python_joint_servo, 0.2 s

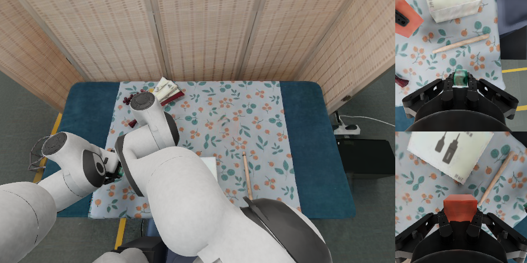R joints 63 29 -25 -109 17 135 129, 484 151 116, 0 0 -100, -58 82 0, 57. L joints 50 -7 -37 -160 -22 150 85, 356 327 104, -1 -12 -99, -99 14 0, 31. Camera 207 -11 879, 40 2 -92, 3 -100 -1
right.servo_j([1.098, 0.513, -0.430, -1.904, 0.291, 2.356, 2.245])
right.gripper.move(0.057)
left.servo_j([0.866, -0.127, -0.649, -2.791, -0.386, 2.614, 1.489])
left.gripper.move(0.031)

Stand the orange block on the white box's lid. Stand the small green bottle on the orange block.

right.servo_j([1.102, 0.459, -0.430, -1.975, 0.268, 2.379, 2.160])
right.gripper.move(0.017)
left.servo_j([0.864, -0.127, -0.647, -2.790, -0.386, 2.614, 1.489])
left.gripper.move(0.000)
